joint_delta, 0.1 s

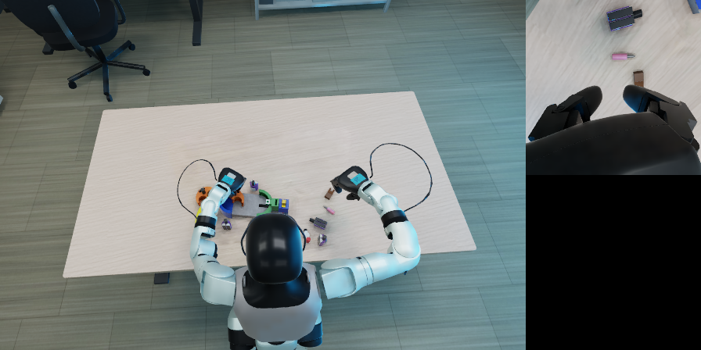R joints -41 -86 37 10 -15 -26 4, 301 -248 175, 0 0 -100, 70 72 0, 23, tips -11 67 126, -10 97 124, -47 42 56. L joints -49 30 -15 27 67 -20 -19, 377 132 85, 4 4 -100, 72 -69 0, 13, tips 9 70 124, 10 92 128, 46 40 54. Camera -112 27 1105, 47 -1 -88, -5 -100 -2

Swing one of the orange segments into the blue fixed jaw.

R500500500500500500500504t500500500i500499500m500500500 L490502495527487459517487t500500500i500499500
